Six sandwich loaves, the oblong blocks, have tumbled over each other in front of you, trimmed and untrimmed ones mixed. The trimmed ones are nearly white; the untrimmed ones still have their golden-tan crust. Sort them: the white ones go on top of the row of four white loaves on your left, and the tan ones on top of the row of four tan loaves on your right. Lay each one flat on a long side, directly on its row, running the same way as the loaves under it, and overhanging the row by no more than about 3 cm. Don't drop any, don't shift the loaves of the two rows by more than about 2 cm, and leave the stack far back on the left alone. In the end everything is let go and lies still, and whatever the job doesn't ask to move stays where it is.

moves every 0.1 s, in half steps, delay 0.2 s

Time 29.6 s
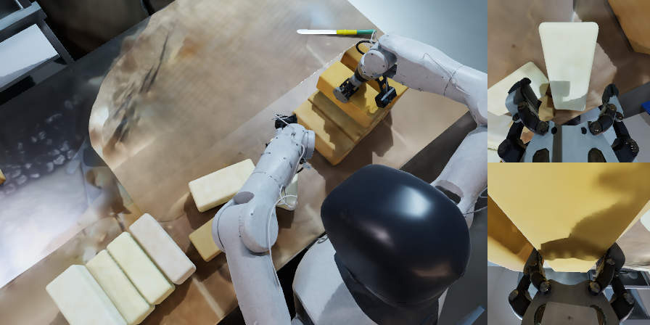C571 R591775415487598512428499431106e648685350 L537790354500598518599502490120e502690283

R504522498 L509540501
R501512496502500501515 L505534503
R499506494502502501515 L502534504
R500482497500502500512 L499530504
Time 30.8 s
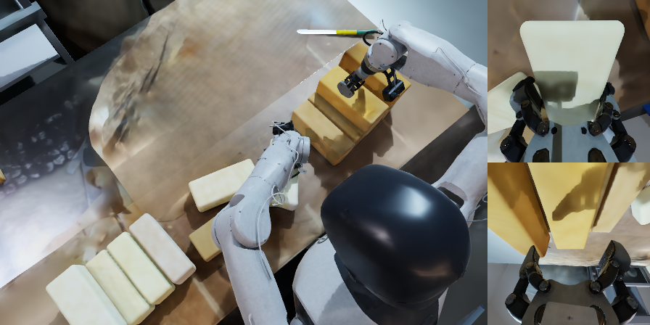C571 R591758414487598513427499432120e650680346 L537802355501598517600501490110e500703285

R504504498 L499444504e485486494
R504504498 L504442505
R504506498 L503442502
R501504498 L501462506
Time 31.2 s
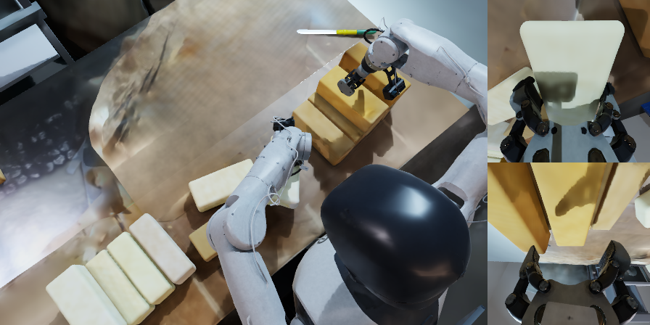C571 R592758414487598513427499432120e651680345 L537791355501598517599501490110e498700284

L499484504
L499496502
L499496502
L500496503
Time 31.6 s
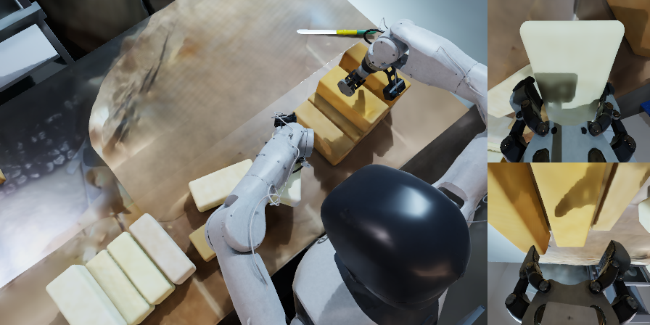C571 R592759413487598513427499432120e651680345 L537788356501598518600501490110e497697283

L500496503
L499496502
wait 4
L500474500500496500490
L498448499500492500490
R477500477497510500500 L483430493500490500490
R456500451493520500500 L468428482500488500490
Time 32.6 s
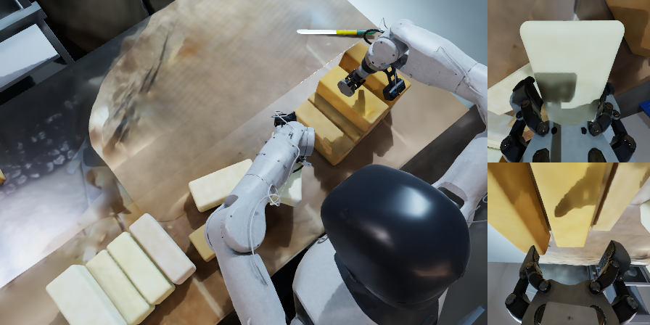C571 R591759413487598512425499433120e650679345 L537781355500598517600501494110e495693281

R432496427490524500500 L446434469502484501490
R418496415487530501500 L431438456502482501490e431464448
R409498403487534501500 L410454441502482501490e416472435
R407500399487536501500 L401468432503484500490
